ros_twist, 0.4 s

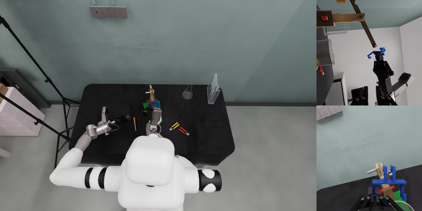R 463 35 267, 99 11 -13, 6 -95 -32, 5. L 413 174 195, 33 -91 25, -9 24 97, 15. Camera -128 -15 1243, 52 0 -85, 2 -100 2

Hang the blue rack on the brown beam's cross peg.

right_twist: {linear: {x: 0.015, y: 0.003, z: -0.023}, angular: {x: 0.00, y: 0.00, z: 0.00}}
right_gripper: {position: 0.000}
left_twist: {linear: {x: 0.000, y: 0.000, z: 0.000}, angular: {x: 0.00, y: 0.00, z: 0.00}}
left_gripper: {position: 0.015}
